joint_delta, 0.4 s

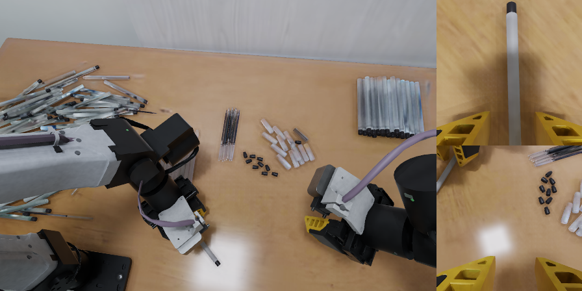R joints 43 48 28 -29 -17 -19, 147 -105 112, 25 64 -73, 93 -37 0, 29. L joints -39 89 38 -42 30 95, 111 115 13, -34 -36 -87, -73 68 1, 32. Camera 56 6 554, 38 13 -91, 14 -99 -8

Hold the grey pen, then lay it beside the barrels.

R647572485618596609499 L500497498502500486468
